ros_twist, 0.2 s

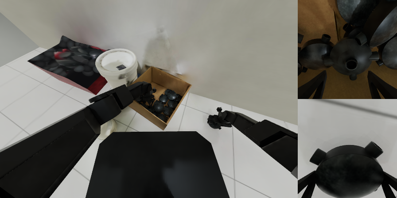R 395 -522 34, -7 -1 -100, -24 -97 2, 99. L 540 40 130, -37 -6 -93, -62 -73 29, 65. Base. Camera 220 25 755, 51 1 -86, -1 -100 -1

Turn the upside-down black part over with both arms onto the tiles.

right_twist: {linear: {x: 0.000, y: 0.000, z: 0.000}, angular: {x: 0.00, y: -0.01, z: 0.01}}
right_gripper: {position: 0.100}
left_twist: {linear: {x: -0.024, y: -0.028, z: -0.051}, angular: {x: -0.10, y: 0.00, z: 0.04}}
left_gripper: {position: 0.047}
cmd_vel: {linear: {x: 0.000, y: 0.000}, angular: {z: 0.00}}
